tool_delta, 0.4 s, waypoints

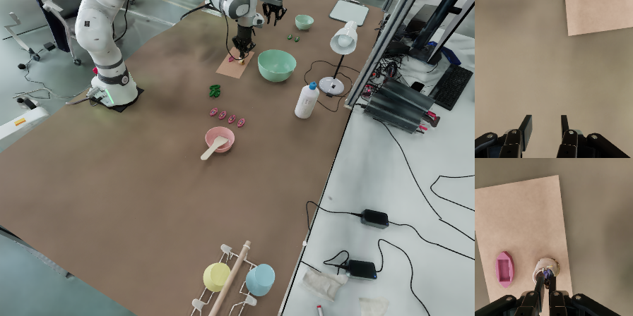R 80 827 1255, -1 100 0, 90 0 -44, 11. L 245 750 1470, 0 100 0, -90 0 44, 37. Camera 883, 5 82 57, 100 -6 0

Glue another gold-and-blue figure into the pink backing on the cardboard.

R499467482500500499489 L500500500500500500499
